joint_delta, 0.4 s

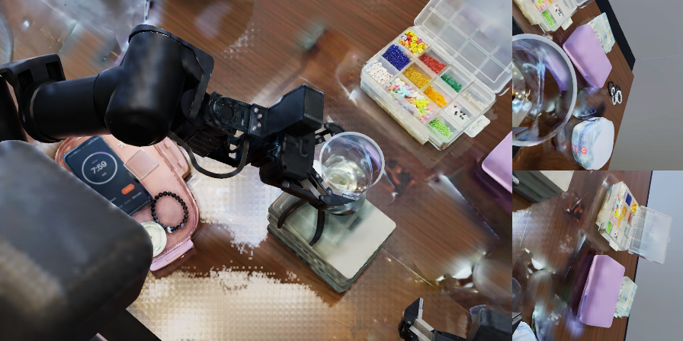R joints 21 -10 -23 -152 15 73 51, 360 -331 193, 78 22 -59, 27 -96 1, 107. L joints -33 21 -44 -123 51 65 8, 421 -108 228, 44 -75 -50, -86 -51 1, 74. Camera 93 -199 1027, 30 22 -93, 60 -80 0

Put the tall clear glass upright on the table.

R505491509489470515459494 L477577520533487447402476
